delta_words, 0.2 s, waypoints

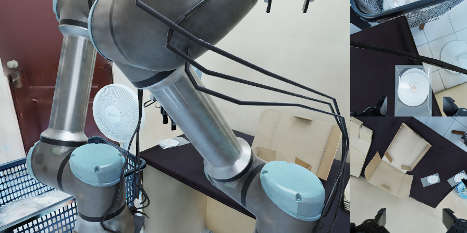R 301 -61 729, 9 88 46, -97 -1 22, 87. L -26 408 1084, 0 100 0, -45 -1 90, 87. Camera 498, 0 31 95, 100 0 0

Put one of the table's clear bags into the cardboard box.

R right 0 L down 22 away 1
